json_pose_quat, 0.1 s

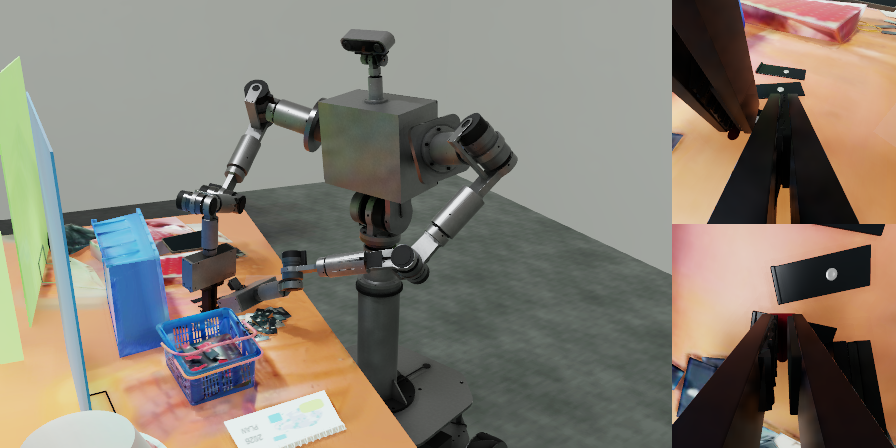R 535 -170 15, 0 -12 -99, -100 -1 0, 7. L 500 -157 19, 5 -90 -44, -100 -7 2, 0. Base. Camera 1477 1184 840, -68 -64 -34, -69 73 0
{"right": {"position": [0.535, -0.170, 0.015], "rotation": [0.043, 0.710, -0.702, 0.042], "gripper": 0.007}, "left": {"position": [0.500, -0.157, 0.019], "rotation": [0.369, 0.625, -0.573, 0.381], "gripper": 0.000}, "base": [0.000, 0.000, 0.000]}

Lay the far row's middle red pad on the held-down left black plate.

{"right": {"gripper": 0.022}, "left": {"position": [0.500, -0.158, 0.019]}}
